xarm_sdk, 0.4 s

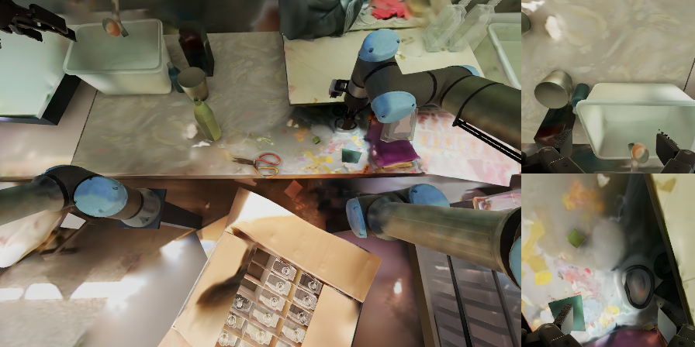R 332 -320 153, 11 -16 -98, 93 -32 16, 88. L 376 534 429, 50 -1 -87, -1 100 -1, 88. Camera -120 -24 774, 34 4 -94, 3 -100 -3
right.set_servo_cartesian([331.9, -319.7, 153.3, 170.9, 6.9, 69.9])
right.set_gripper_position(850)
left.set_servo_cartesian([376.1, 534.2, 428.6, -179.2, 29.9, -179.2])
left.set_gripper_position(850)

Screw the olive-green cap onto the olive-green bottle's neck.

right.set_servo_cartesian([329.2, -304.9, 134.7, 172.2, 5.1, 62.7])
